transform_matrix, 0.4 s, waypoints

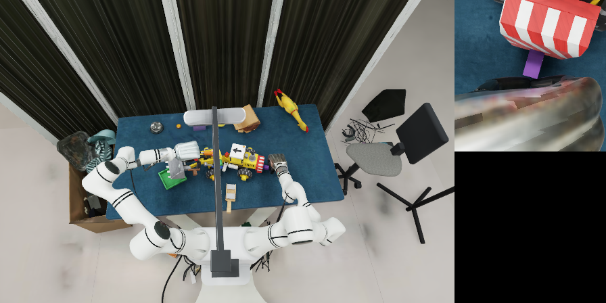R 402 -254 32, -3 33 -94, 100 -1 -4, 0, tips -3 96 109, -19 101 141, -18 82 83, -33 77 73, -53 77 67. L 398 124 213, 4 -22 -98, 20 -95 22, 15, tips -5 96 132, 14 110 157, 19 77 104, 39 77 99, 54 76 80. Camera -154 7 1356, 45 -3 -89, -6 -100 0
right matrix: 0.024 0.999 -0.029 0.402 0.943 -0.013 0.333 -0.254 0.332 -0.036 -0.943 0.032; gripper: 0.000; thumb: -0.003 0.096 0.109; index: -0.019 0.101 0.141; middle: -0.018 0.082 0.083; ring: -0.033 0.077 0.073; little: -0.053 0.077 0.067
left matrix: 0.979 0.201 0.041 0.398 0.206 -0.955 -0.216 0.124 -0.005 0.220 -0.976 0.213; gripper: 0.015; thumb: -0.005 0.096 0.132; index: 0.014 0.110 0.157; middle: 0.019 0.077 0.104; ring: 0.039 0.077 0.099; little: 0.054 0.076 0.080

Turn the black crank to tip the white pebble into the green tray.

right matrix: 0.023 0.999 -0.030 0.402 0.943 -0.012 0.333 -0.254 0.333 -0.037 -0.942 0.032; index: -0.019 0.100 0.141
left matrix: 0.979 0.205 0.022 0.399 0.206 -0.968 -0.141 0.119 -0.007 0.142 -0.990 0.214; gripper: 0.000
